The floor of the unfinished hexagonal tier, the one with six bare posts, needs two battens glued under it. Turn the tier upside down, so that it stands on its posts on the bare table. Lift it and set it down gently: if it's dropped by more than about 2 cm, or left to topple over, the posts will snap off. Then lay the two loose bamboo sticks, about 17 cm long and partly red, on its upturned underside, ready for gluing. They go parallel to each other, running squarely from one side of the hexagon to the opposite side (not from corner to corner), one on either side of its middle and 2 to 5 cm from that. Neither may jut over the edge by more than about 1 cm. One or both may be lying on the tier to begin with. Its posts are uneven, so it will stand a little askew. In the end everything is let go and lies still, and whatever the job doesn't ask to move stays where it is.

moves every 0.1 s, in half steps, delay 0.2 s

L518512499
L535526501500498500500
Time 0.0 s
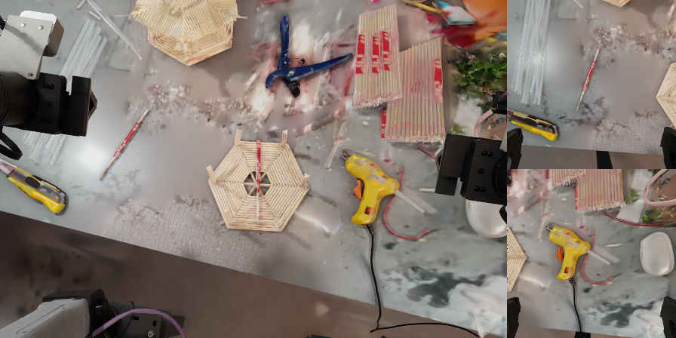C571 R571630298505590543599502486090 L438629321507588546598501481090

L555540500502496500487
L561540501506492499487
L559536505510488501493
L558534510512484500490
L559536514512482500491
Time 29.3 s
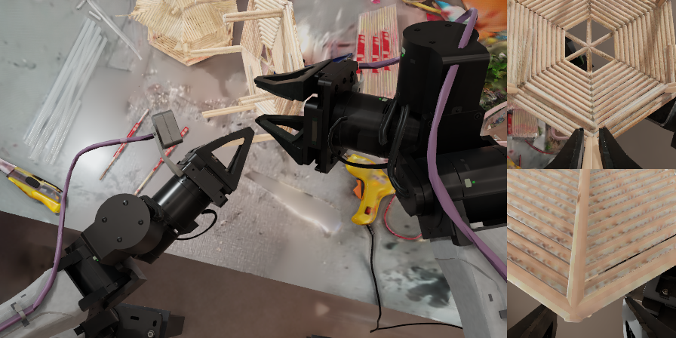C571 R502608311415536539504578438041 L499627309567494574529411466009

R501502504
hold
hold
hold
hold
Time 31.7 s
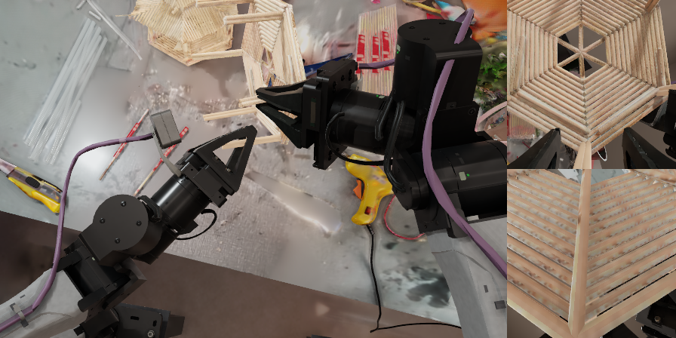C571 R502610312416538540504576436009 L499626308567493574528410465040

R500492500 L469510466
R498502498505498495492 L447516453496500511500
R498512498508498489492 L434536451491498522500
R502516502510500484492 L446544463489498524500
R505540505516504471492 L454548489487500536500
R507560505520506459492 L457544510485500549500
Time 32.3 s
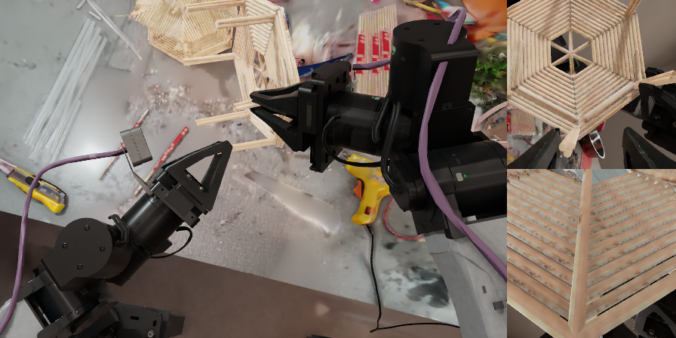C571 R500610310414537537506577436009 L490622301567492574529411464040

R502574500521502450492 L457546522480500559500
R501580494521500448492 L461544512479506562500
R505580493522500446492 L467554509477510564500
R509580493524502446492 L467564507473512565500
R509576493526502446492 L463560507473510563500
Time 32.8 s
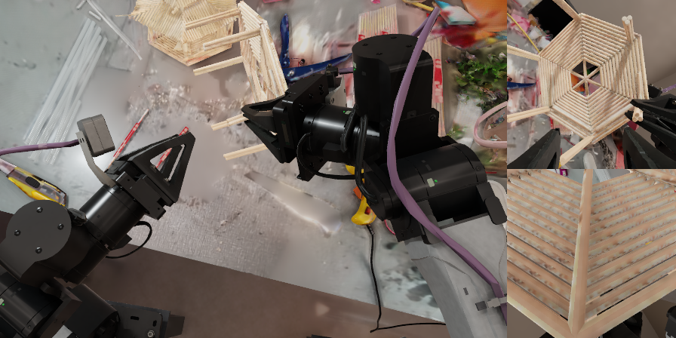C571 R498620311424551541524580445009 L479621305561510579552420470040

R512572496528502445492 L460554504474510560500
R512566500528502445492 L458548504476510560500
R513564506530502445492 L456546504476510560500
R513562508533504447492 L452544505476508560500
R516562510533504447492 L450542503478506558500
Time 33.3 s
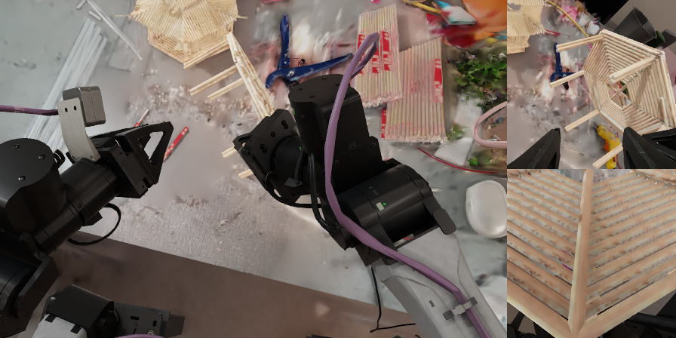C571 R496634307439566544548575454009 L471625309553536577575438477040

R516560510533504447492 L446540504478504558500
R516556512533504447492 L442538504480502559500
R516558514533506447492 L437534509480500559500
R516562516533506447492 L433534510481498561500
R516568516530506445492 L431532510481496561500
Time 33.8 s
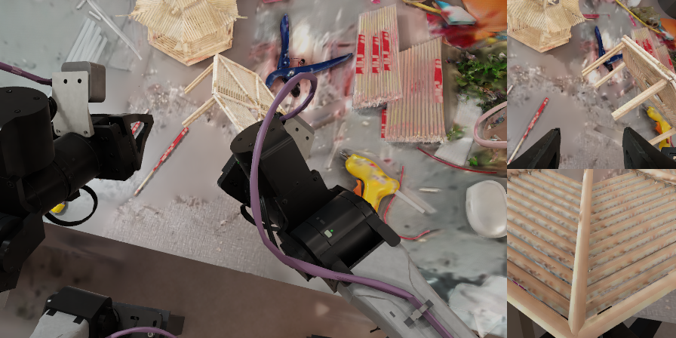C571 R493648304461575553573560469009 L463628314537561570592468480040

R518566515530508445492 L428530508481496561500
R518562515532508445492 L443524500484496545500
R518558515532508445492 L461520494488496528500
R520558513534508444492 L474518490490496516500
R522556513534508444492 L482516488491496509500
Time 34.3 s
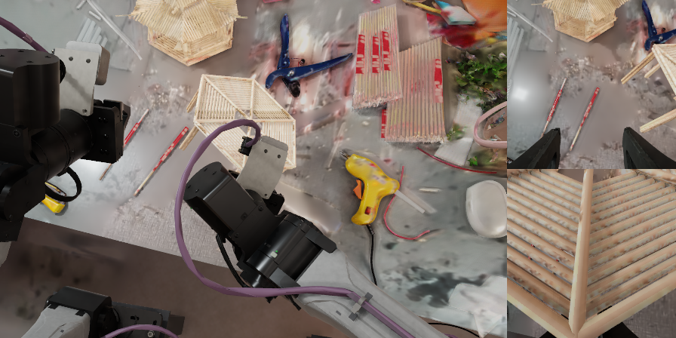C571 R491660303479576562588542478009 L455631318517574566598495481040

R524556511534508444492 L485514492493496507500
R524552511534508444492 L487512492493496505500
R522556511534508444492 L489510494494496503500
R524560509536508444492 L493508497
R527568508532508453492 L498504498
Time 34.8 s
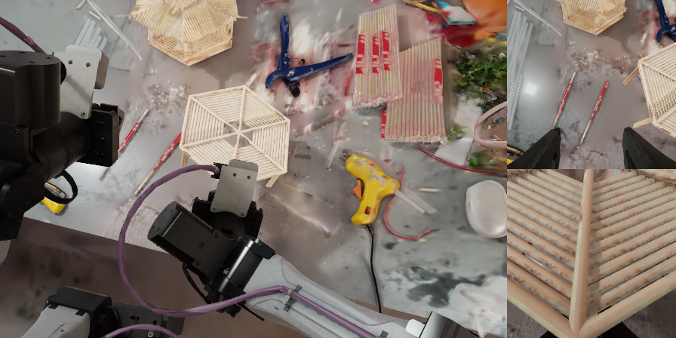C571 R489675302501569573598513486009 L452632317511576564598501482040

R531564508527508464492
R530552510523510474492
R526536510521510481492
R523528507518508485492
R527524504516508486492
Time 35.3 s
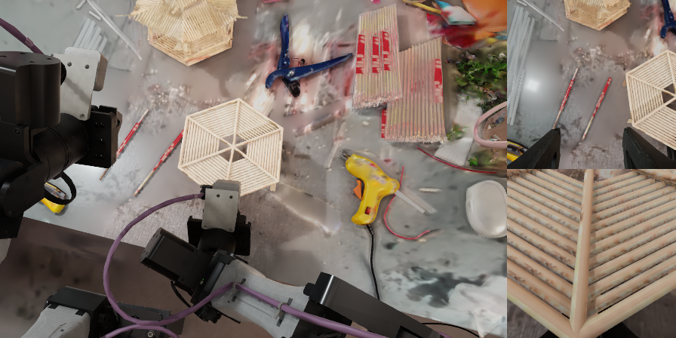C571 R489691302513560579599494488009 L451633317510577563598501482040

R531522502514508486492
R531518502512508486492
R531516502510506486492
R530510500510506486492
R532514499508506487492
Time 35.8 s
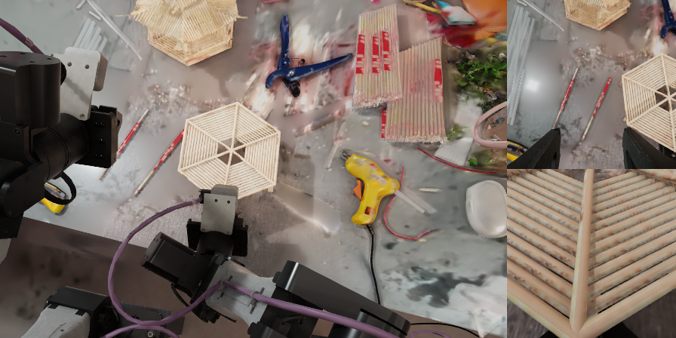C571 R488696303514557581599494487009 L451633317510577563598501482040

R534518497506506485492
R534524495504506485492
R533524493502506486492
R533522493502506488492
R533522491500506488492
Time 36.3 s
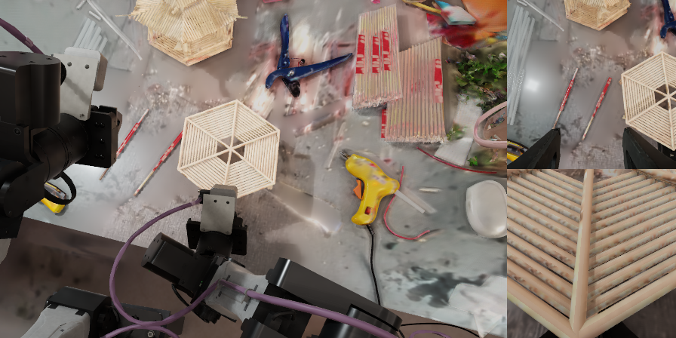C571 R488697304515554583599493487009 L451633317510577563598501482040

R533522491498506488492
R533522489498506488492
R533520489498506488492
R533520489496504488492
R527518490497504490492
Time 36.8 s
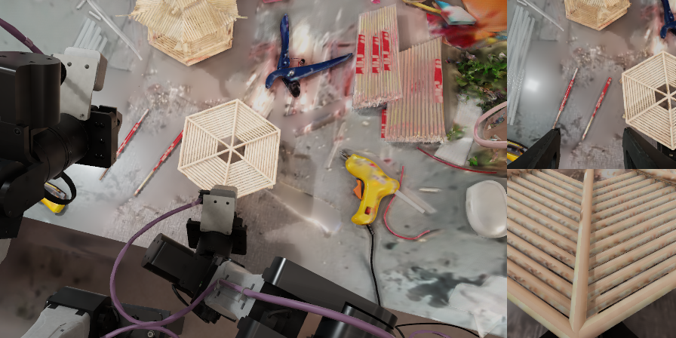C571 R489697304516552584599493486009 L451633317510577563598501483040

R519516491495502493492
R509512495495500497492
R505510495
R503510493494500499492
R501510494494498499492
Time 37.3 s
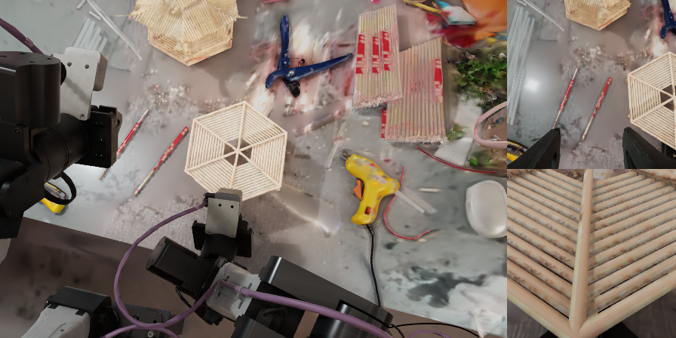C571 R491698304519550584598490484009 L451633317510577563598501483040

R501510496494498499492
R501508496
R501508496
R501508494
R501508496
R501508496
R501508496
R499508496
R499508496
R501508496
R501508496
R501504496 L503520504496506503500
R499502496 L503540508492512503500
R501502496496498499528 L506570513489518506495
R501502496496498499528 L507590517485524506495
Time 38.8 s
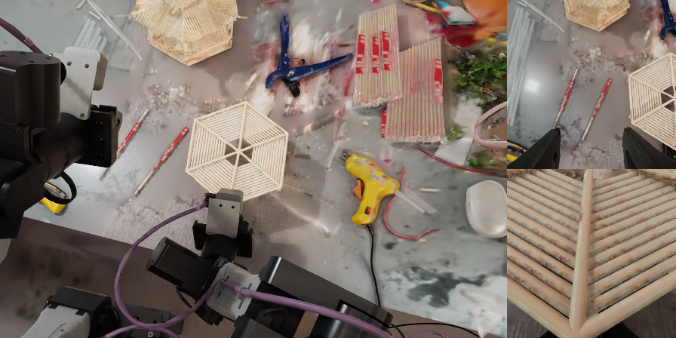C571 R492698304520550584598490483009 L451634317511577563598501482040

R500494500500500498519 L511586517487526506500
R484460502515504504500 L513580520489530506500
R478450489515504504500 L515578520491532505500
R479446483515504504500 L513576518491530505500
R476424471515502506500 L512580516490530503492
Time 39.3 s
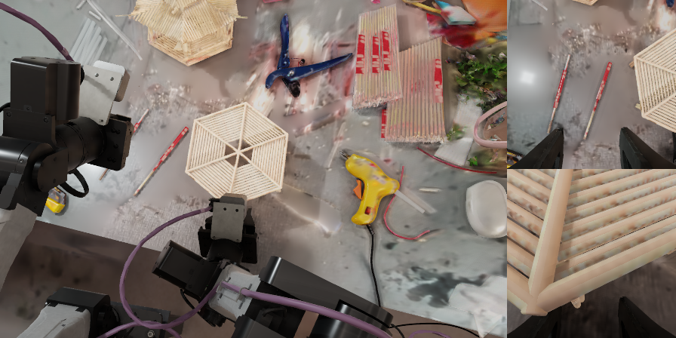C571 R494703300520557580598486486036 L452650320514584553596502471036

R473400470517504508500 L513578518490530503492
R469382470522506511500 L513578518488530504500
R474368490522506513500 L512580516488530504500
R491364507522506509500 L512580514488530504500
R501360520521506507500 L512582512488528504500
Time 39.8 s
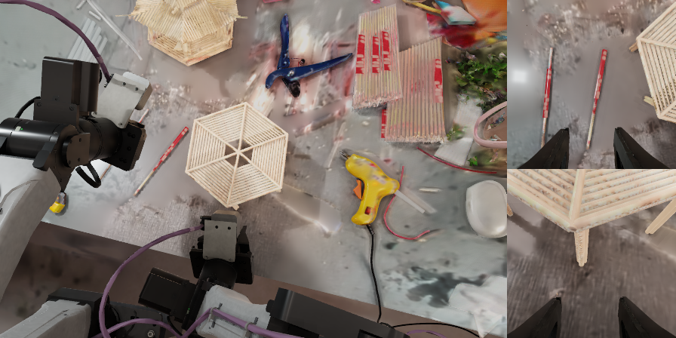C571 R491695290519560578598484488036 L454666323519588543590502456028

R495384523521504507500 L509558507492522501500
R514394528517504508500 L506532501496516501500
R535400531513504508500 L503510495500510498500
R550392535512504510500 L503506493500506498500
R537410531513502508500 L503508490
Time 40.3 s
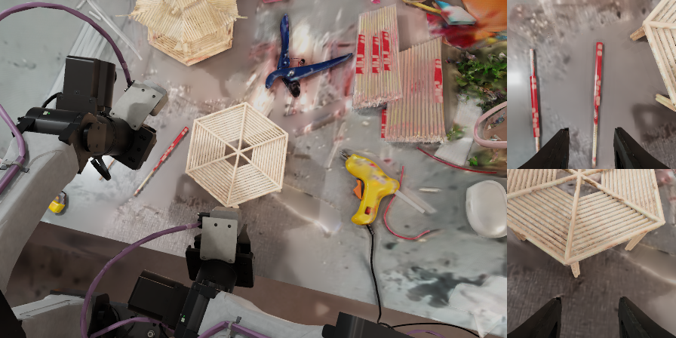C571 R492682289519560577598485487036 L455677326522591535584501446028

R543426530511500504500 L500510488496504499500
R553436531507498503500 L500508488
R570432534505500505500 L501504490
R547430534509498509500 L501504492
R543434534509496507500 L499504492
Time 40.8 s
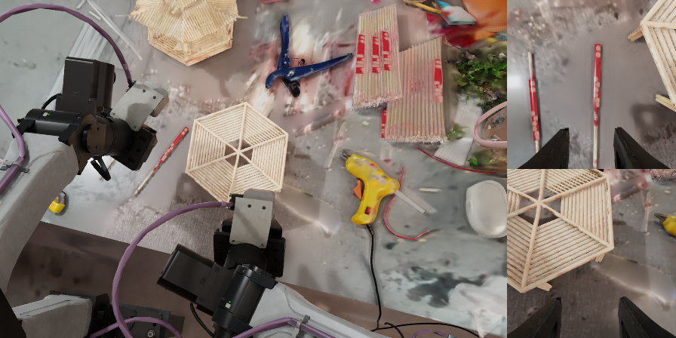C571 R505672292519566572598489484036 L456677326523591536583501444028

R551440533505496505500 L499502494
R570436538505498505500 L499500496
R549438533509498505500
R549440531509494505500
R556442534507494503500
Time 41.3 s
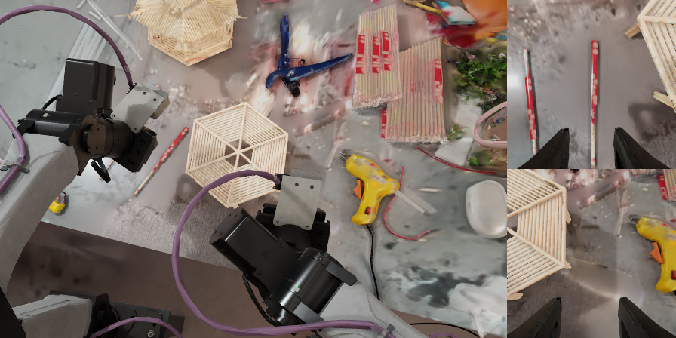C571 R518666295517573566598493483036 L456678325523591534582500443028

R568434539507498505500
R552436535510496503500
R537436535512492500500
R530432538514492502500
R533424544519496503500
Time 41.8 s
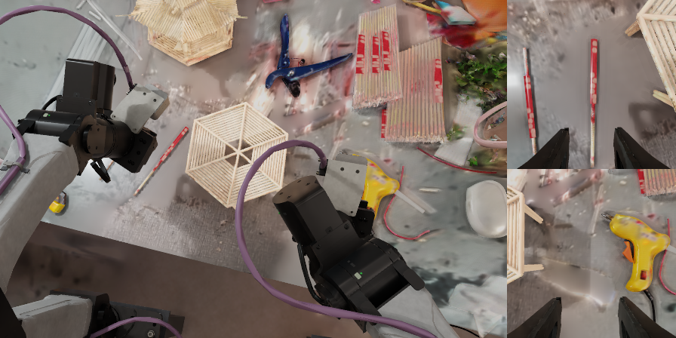C571 R531665296514580558598496483036 L456678325523591534582500443028

R528422542523496503500
R524426541522496501500
R522428539524496499500
R520428542526498498500
R520428542526500496500
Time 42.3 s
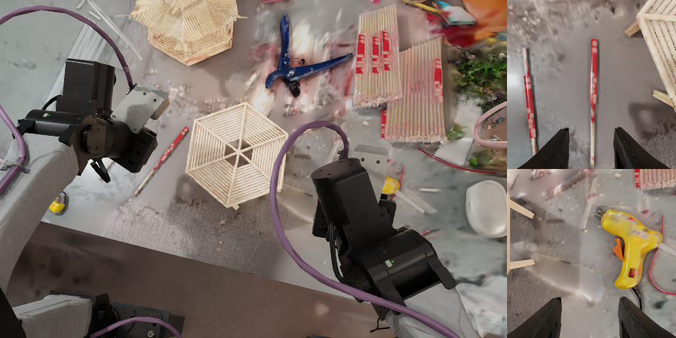C571 R536663297510585552599498484036 L456678325523591534582500443028

R522428541526500496500
R524428543528500496500
R520432542527500494500
R514434540527500494500
R510434541529502494500
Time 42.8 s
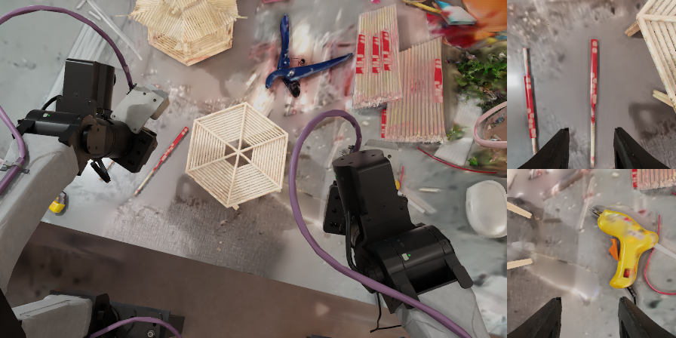C571 R539662297507586551599500485036 L456678325523591534582500443028

R512434541529504494500
R514436540529504494500
R514436540529504494500
R513444536527504494500
R512458529523504493500
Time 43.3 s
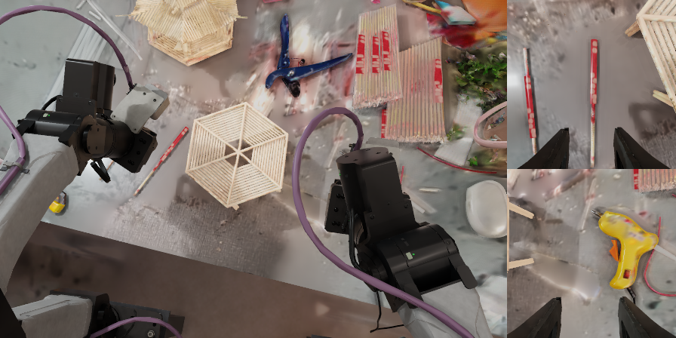C571 R539661297506586551599501487036 L456678325523591534582500443028

R511474519515504494500
R506488511508504497500
R503494506
hold
hold
